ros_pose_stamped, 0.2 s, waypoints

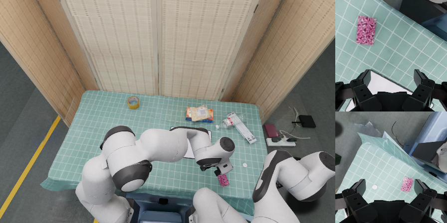R 161 -527 304, 0 2 -100, -51 86 2, 85. L 264 -254 150, 1 1 -100, -51 86 0, 77. Camera -82 -18 1208, 55 3 -84, 10 -100 2
right_pose: {position: {x: 0.1608, y: -0.5269, z: 0.3036}, orientation: {x: -0.265, y: 0.964, z: 0.012, w: 0.001}}
right_gripper: {position: 0.0849}
left_pose: {position: {x: 0.2636, y: -0.2536, z: 0.1495}, orientation: {x: -0.265, y: 0.964, z: 0.005, w: 0.007}}
left_gripper: {position: 0.0770}

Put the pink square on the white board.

right_pose: {position: {x: 0.1595, y: -0.5329, z: 0.3007}, orientation: {x: -0.258, y: 0.966, z: 0.011, w: -0.006}}
left_pose: {position: {x: 0.2444, y: -0.3360, z: 0.0840}, orientation: {x: -0.204, y: 0.979, z: 0.002, w: -0.001}}
